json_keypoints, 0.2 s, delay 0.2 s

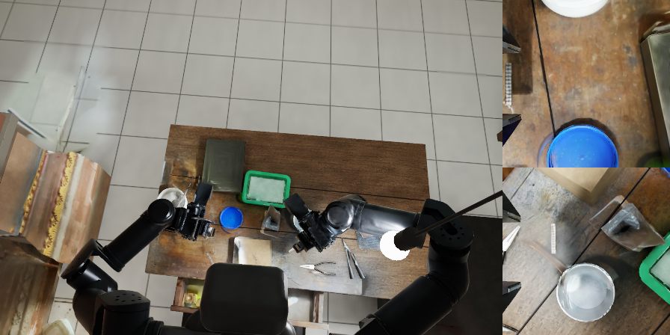R 295 -182 111, 0 1 -100, 61 -79 0, 60. L 321 171 34, 7 -1 -100, -18 -98 -1, 61. Camera 57 -14 1348, 36 2 -93, 8 -100 1
{"right": {"points": [294.3, -183.1, 231.0, 270.7, -150.5, 111.2, 319.0, -213.7, 110.9]}, "left": {"points": [312.3, 171.7, 154.1, 313.5, 130.8, 34.1, 328.0, 211.0, 34.7]}}

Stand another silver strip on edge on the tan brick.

{"right": {"points": [295.6, -183.7, 232.1, 272.2, -150.6, 112.2, 321.0, -214.5, 112.0]}, "left": {"points": [317.9, 170.3, 146.2, 314.6, 131.0, 26.1, 328.8, 209.7, 26.5]}}
